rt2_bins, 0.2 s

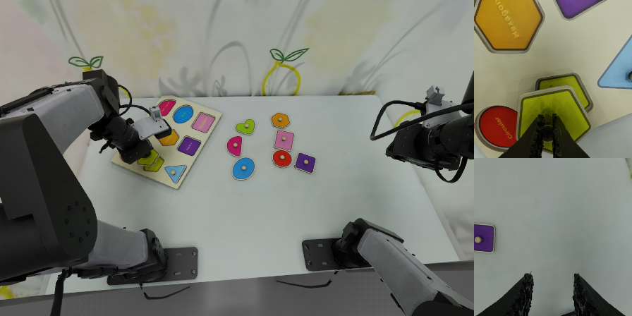R 179 -318 183, 34 -14 -93, -38 -93 0, 33. L 276 271 55, 15 -11 -98, -83 -56 -6, 9. Camera -29 58 578, 47 -6 -88, -6 -100 4

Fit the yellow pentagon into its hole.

0 128 128 128 128 128 128 162 128 128 128 127 129 128 255
